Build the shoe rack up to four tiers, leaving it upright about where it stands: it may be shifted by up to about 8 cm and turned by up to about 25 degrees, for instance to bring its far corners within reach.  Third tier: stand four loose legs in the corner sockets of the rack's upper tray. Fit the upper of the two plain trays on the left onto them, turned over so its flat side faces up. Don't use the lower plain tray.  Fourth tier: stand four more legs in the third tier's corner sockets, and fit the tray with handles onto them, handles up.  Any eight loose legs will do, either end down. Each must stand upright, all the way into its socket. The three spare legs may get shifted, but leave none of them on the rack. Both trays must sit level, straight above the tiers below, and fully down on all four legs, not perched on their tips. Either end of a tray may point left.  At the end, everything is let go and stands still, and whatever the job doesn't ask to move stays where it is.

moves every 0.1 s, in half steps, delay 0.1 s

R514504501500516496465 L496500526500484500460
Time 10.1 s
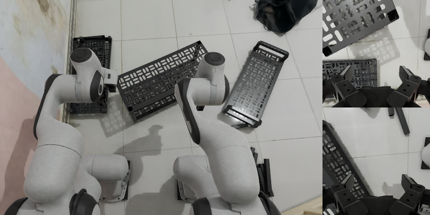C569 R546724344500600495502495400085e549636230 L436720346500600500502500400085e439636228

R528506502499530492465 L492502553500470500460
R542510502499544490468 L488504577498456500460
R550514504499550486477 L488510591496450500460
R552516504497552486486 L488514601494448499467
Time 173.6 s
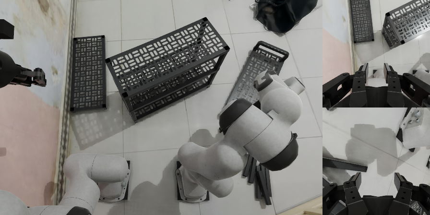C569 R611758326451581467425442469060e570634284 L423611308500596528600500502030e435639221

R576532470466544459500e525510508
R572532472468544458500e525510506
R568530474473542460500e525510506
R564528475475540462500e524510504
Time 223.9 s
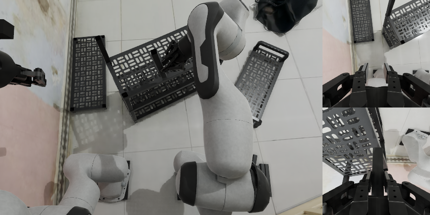C569 R500667355434573481524496403021e541630250 L423611308500596528600500502030e435639221

R429474462503480518490
R426476458504480520490
R416476451502478522490
R432478455503482518490
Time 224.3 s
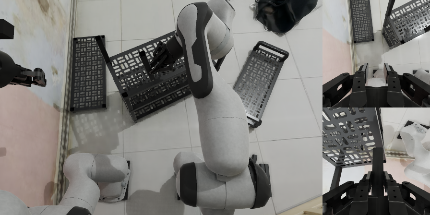C569 R489666352432569475531496405021e541630250 L423611308500596528600500502030e435639221

R432482451503482518490
R428482450502482520490
R417482445502480520490
R434484453503484518490
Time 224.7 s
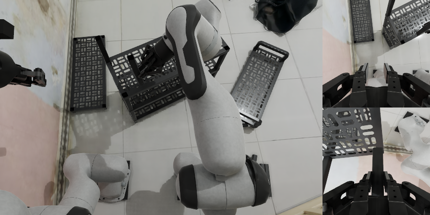C569 R478666347431565468538495408021e541630250 L423611308500596528600500502030e435639221

R432492453503484518490
R434498457504486520490
R437500461504488520490
R453514470505490516490
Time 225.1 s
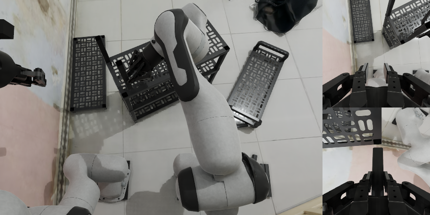C569 R469667341430561462545495411021e541630250 L423611308500596528600500502030e435639221

R472522478507494513490
R485524485509496513490
R491520489509496513490
R493510489509496511490
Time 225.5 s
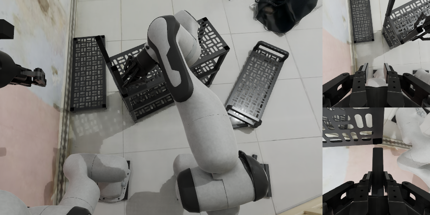C569 R466673340430559460546495412021e540630250 L423611308500596528600500502030e435639221

R493506489509496511490
R491502489509498511490
R491504491509498511490
R493504491509498511490
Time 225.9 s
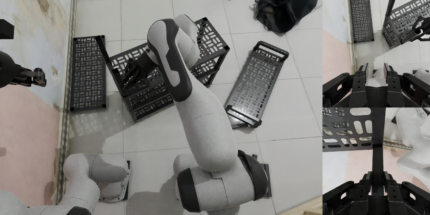C569 R466676339430559460547494412021e540630251 L423611308500596528600500502030e435639221

R493504491509498511490
R493498491509498511490
R493492491509498509490
R493488491511498509490
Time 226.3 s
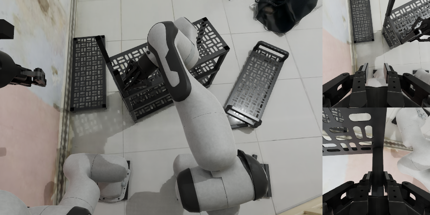C569 R466678339430559459546494412021e540630251 L423611308500596528600500502030e435639221

R493488491511498509490
R493488491511498509490
R493488491511498509490
R495488488509498507490
R499490490506500505490
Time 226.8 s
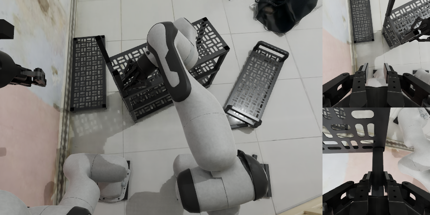C569 R464678339429558460548498412021e540630250 L423611308500596528600500502030e435639221

R503492492
R504494496
R504498498
hold
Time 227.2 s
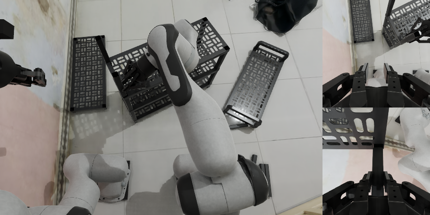C569 R465677338428558462547501412021e540630248 L423611308500596528600500502030e435639221

hold
hold
hold
hold
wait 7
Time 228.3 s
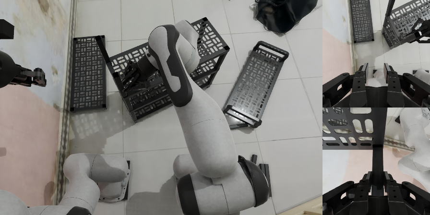C569 R465677338428558462547501412021e541630247 L423611308500596528600500502030e435639221

hold
R500496502
R500496502
R500500504
R502504504
R504508504
R504510502
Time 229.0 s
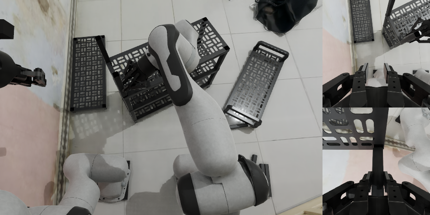C569 R465677338428558462547501412021e541630248 L423611308500596528600500502030e435639221

R504514502
R504518500
R502524498
R502528496
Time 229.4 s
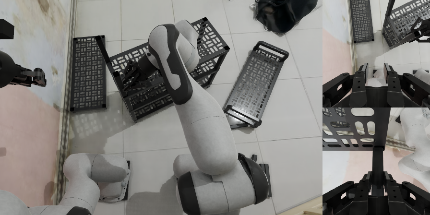C569 R465678339428557462547500412021e541630249 L423611308500596528600500502030e435639221

R501528494
R503532494
R503538494
R503540494
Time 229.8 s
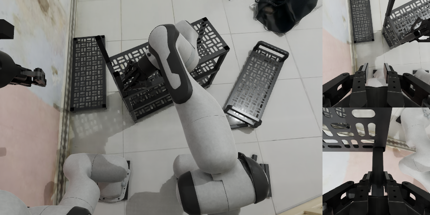C569 R465678339427557462547501412021e541630249 L423611308500596528600500502030e435639221

R503544494
R503548492
R505548492
R505548494
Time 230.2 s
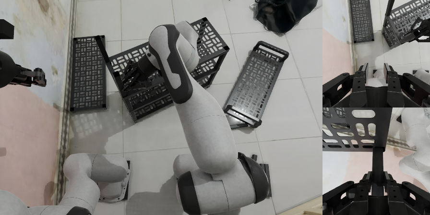C569 R464678339427556462547501412021e541630249 L423611308500596528600500502030e435639221

R505548494
R505548494
R505548494
R505548494
R505548494
R505548494
R505534494
R505520494
R505506494
R505492494
R505492492
R507492491
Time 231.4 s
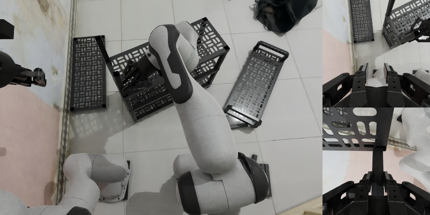C569 R464678339427556462547502412021e541630249 L423611308500596528600500502030e435639221

R507496491498500494490
R509498491498500494490
R509500491498500494490
R509500491498500494490
R509500491498500494490
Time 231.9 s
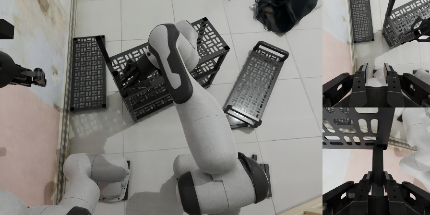C569 R464677339427556462547502412021e541630249 L423611308500596528600500502030e435639221

R507500491
R505498494
R503498494
hold
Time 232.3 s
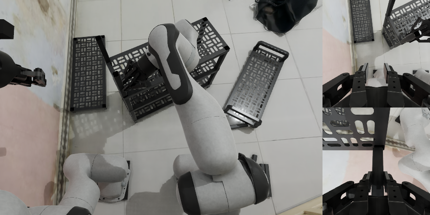C569 R465677338428558461547500412021e541630248 L423611308500596528600500502030e435639221

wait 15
R500502502
R500502504
R500506504
R500508504
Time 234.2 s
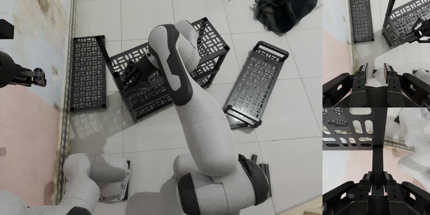C569 R465677338428558461547500412021e541630248 L423611308500596528600500502030e435639221

R500512504
R500516504
R500522504
R498524504
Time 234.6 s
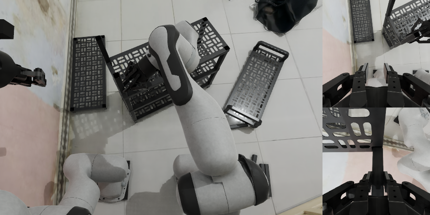C569 R465679338428557461547499412021e541630248 L423611308500596528600500502030e435639221

R497522506
R497524506
R495526506
R495522506
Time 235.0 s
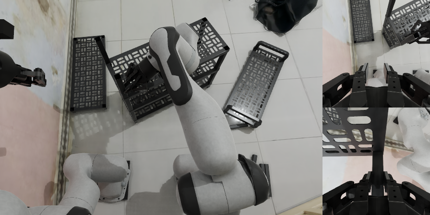C569 R466681337428557460547498412021e541630248 L423611308500596528600500502030e435639221

R493522507
R493522507
R491520507
R491516507
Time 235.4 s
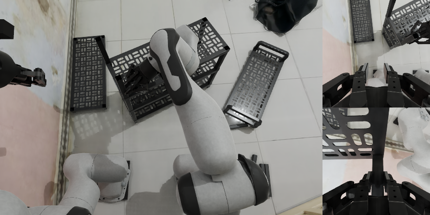C569 R466683337428557461547499412021e541630248 L423611308500596528600500502030e435639221

R491514507
R491514507
R491514507
R491514507
R491514507
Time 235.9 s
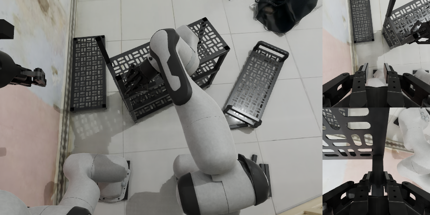C569 R466683338428557461547500412021e541630248 L423611308500596528600500502030e435639221

R492512503
R496512500
R496512500
R496512500
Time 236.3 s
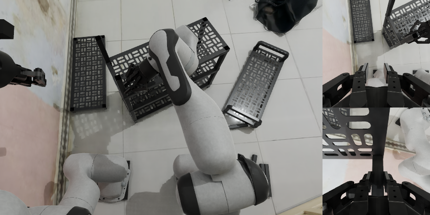C569 R465683338428557462547500412021e541630248 L423611308500596528600500502030e435639221

R498506500
R500500500
R500500500500500500529
R500500500500500500529
R500500500500500500529
R500498502500500500521
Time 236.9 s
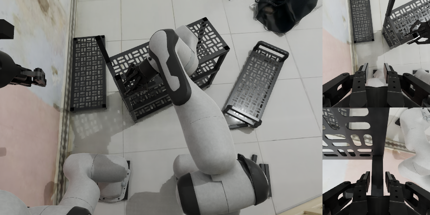C569 R466684338428557462547500412037e541630248 L423611308500596528600500502030e435639221

R500494502500500500513
R500494502500500500505
R500494502
R500494502
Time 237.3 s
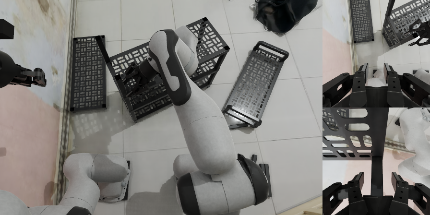C569 R466683338428557462547500412050e541630248 L423611308500596528600500502030e435639221

R500494502
R500494502
R500494502
R500496502
hold
R529470516
R561440531
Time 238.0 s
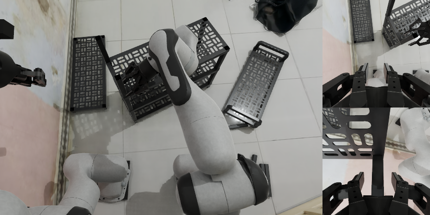C569 R466682339428558462547501412050e541630248 L423611308500596528600500502030e435639221

R587412537498504500500
R601396536498508500500
R604388521496512498500
R601388506496516498500
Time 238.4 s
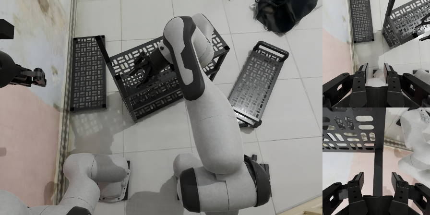C569 R479669345425557466543503410050e542630249 L423611308500596528600500502030e435639221

R596386494496518496500
R595386488496520496500
R595386484498522496500
R597388484498522496500
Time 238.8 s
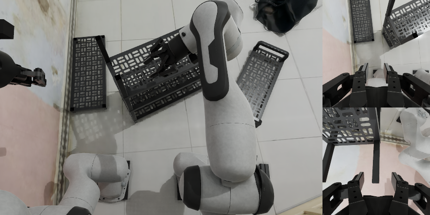C569 R494652346422556473534502406050e543630247 L423611308500596528600500502030e435639221

R569422486498516496500
R539458487496508496500
R513488489494502497500
R501502490494498497500
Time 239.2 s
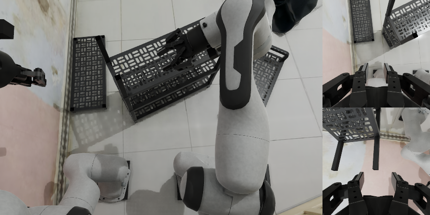C569 R502641345420557480527503404050e544631245 L423611308500596528600500502030e435639221

R499504490494498497500
R499504490494498497500
R499502492
R498500496
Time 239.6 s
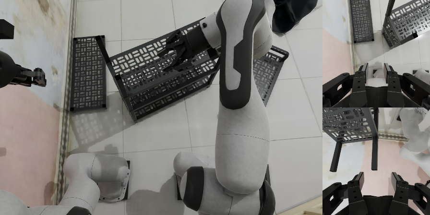C569 R502642344421557478527501404050e544630245 L423611308500596528600500502030e435639221

hold
hold
hold
R509508507498504498500e500500502
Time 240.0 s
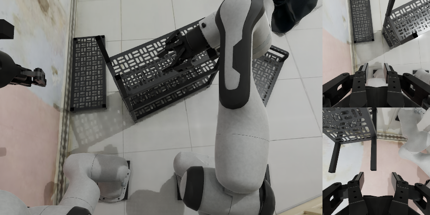C569 R502642344421557477527500404050e544630246 L423611308500596528600500502030e435639221

R530532528491514491500e499498510
R565568557478530482500e500494524
R612610587466550473500e499492542
R659654607455568466500e503490558
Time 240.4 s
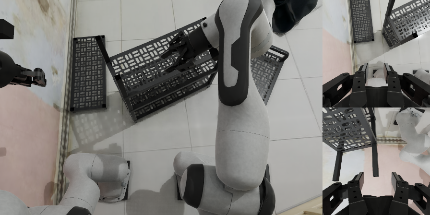C569 R509649349425563480516489402050e544630249 L423611308500596528600500502030e435639221

R703694605442582459500e508490570
R654650571457560469500e508492551
R679666551451566466500e515494557
R713690528442578457500e521496560
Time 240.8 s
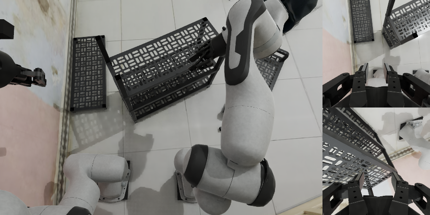C569 R537675363434574487478464409050e546628259 L423611308500596528600500502030e435639221

R668648514457562463500e515498541
R702672487449570460500e524500550
R733696457440578451500e537502559
R681652457455560462500e530502542
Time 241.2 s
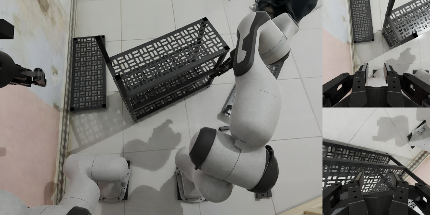C569 R569701363449585485438452438050e550628268 L423611308500596528600500502030e435639221

R698672425451564460500e542506551
R712684392444568452500e554510552
R659640409457552461500e541508535
R665650380455554462500e553512538
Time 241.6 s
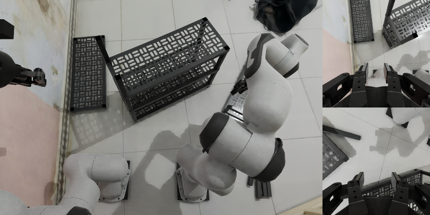C569 R602726350463589474413457475050e557630276 L423611308500596528600500502030e435639221

R665654356452554458500e563516537
R621616386465540467500e546512524
R615624368465538469500e556516521
R608624357465538467500e562520517
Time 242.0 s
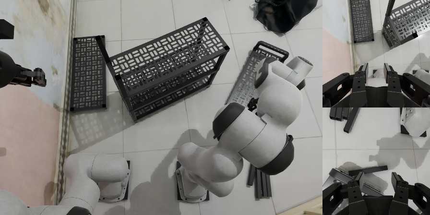C569 R624745331473588461404472505050e567632281 L423611308500596528600500502030e435639221

R605628341463536463500e569522512
R587626344467532469500e569524508
R561610366474526474500e563524505
R536588401482518481500e548518500
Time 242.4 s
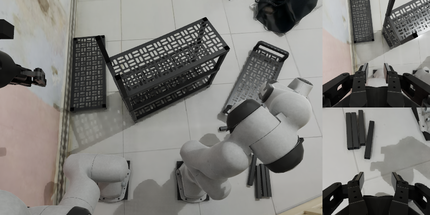C569 R641763307481583448403493525050e576635284 L423611308500596528600500502030e435639221

R515558439491510487500e528510498
R500532472497506492500e510502495
R491512491
R488504499
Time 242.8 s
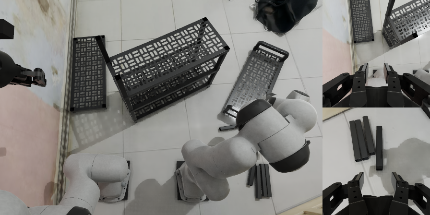C569 R645769299482581444404500530050e582638285 L423611308500596528600500502030e435639221

R488502497
R490502495
R490502495
R489502493
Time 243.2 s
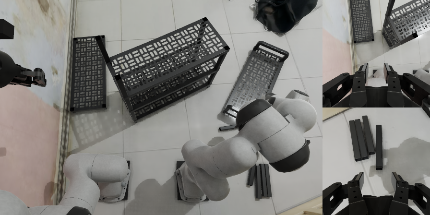C569 R644770300483581444404500530050e582638284 L423611308500596528600500502030e435639221

R490500495
R492498495
R494496499
R498496500
